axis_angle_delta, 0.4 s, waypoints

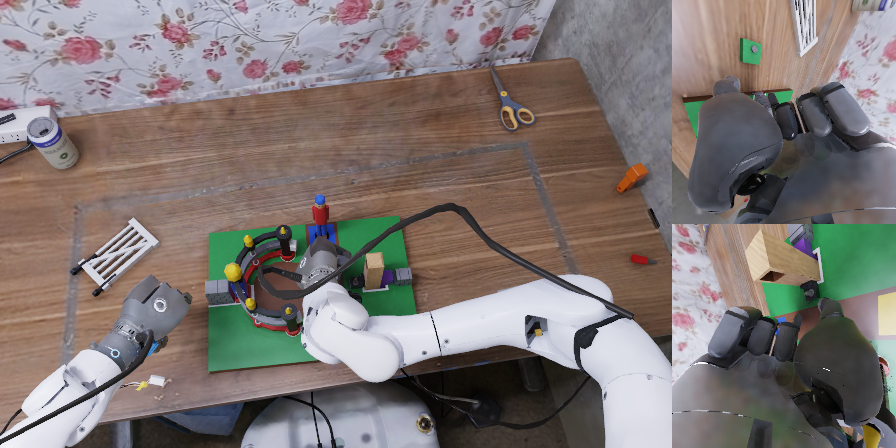R 471 -36 74, 12 -66 -74, -97 -24 6, 34, tips -69 -143 225, -66 -187 228, -24 -140 128, -9 -151 127, 10 -155 115. L 439 288 109, 28 35 -90, 90 -42 12, 51, tips -73 143 210, -72 204 210, -31 151 116, -11 156 108, 6 158 101. Camera 112 38 1037, 45 -8 -89, -17 -98 0

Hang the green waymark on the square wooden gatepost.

right rotation: 0.74 0.08 0.67 0.1; gripper: 3.6; thumb: 0.0 0.0 0.0; index: 0.0 0.0 0.0
left position: 3.3 0.7 -3.4; rotation: -0.36 0.38 0.85 22.5; gripper: 5.4; thumb: 0.0 0.0 0.0; index: 0.0 0.0 0.0; ring: 0.0 0.0 0.0; little: 0.0 0.0 0.0
